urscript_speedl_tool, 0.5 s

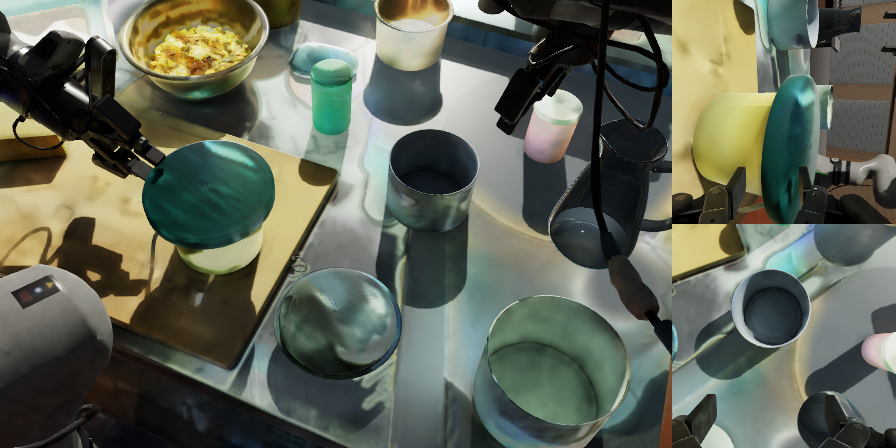R 236 561 597, -12 99 11, 69 0 73, 89. L -242 679 606, 83 33 -45, 30 -94 -14, 48. Camera 811, 1 80 60, 100 -1 0

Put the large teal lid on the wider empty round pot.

speedl(in_tool([-0.001, -0.001, 0.000, 0.00, 0.00, -0.01]), a=5) # right
rq_move(0) # right
speedl(in_tool([0.000, 0.001, 0.000, 0.00, 0.00, 0.00]), a=5) # left
rq_move(118) # left
